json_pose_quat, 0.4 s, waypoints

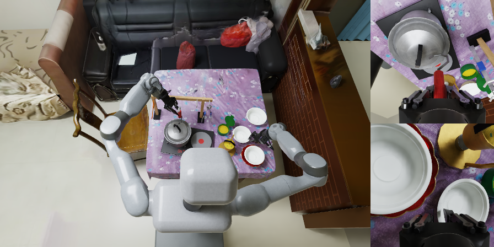R 482 -440 55, 22 24 -95, 65 69 32, 22. L 561 65 309, -26 -53 -81, 86 -51 6, 23. Camera -101 24 1463, 46 0 -89, 0 -100 0
{"right": {"position": [0.482, -0.440, 0.055], "rotation": [0.057, 0.365, 0.917, 0.154], "gripper": 0.022}, "left": {"position": [0.561, 0.065, 0.309], "rotation": [0.179, 0.832, 0.461, -0.252], "gripper": 0.023}}

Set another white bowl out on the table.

{"right": {"position": [0.459, -0.458, 0.110], "rotation": [0.071, 0.369, 0.909, 0.179], "gripper": 0.032}, "left": {"gripper": 0.000}}
